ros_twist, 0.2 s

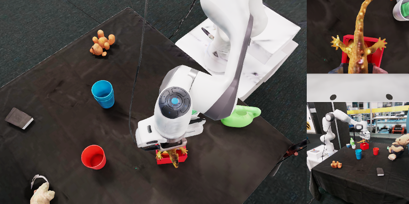R 552 183 139, -2 -1 -100, -88 48 1, 34. Camera 739 318 851, -30 -33 -89, -74 67 0

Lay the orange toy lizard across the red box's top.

twist: {linear: {x: -0.003, y: 0.013, z: -0.026}, angular: {x: -0.02, y: -0.01, z: 0.01}}
gripper: {position: 0.028}
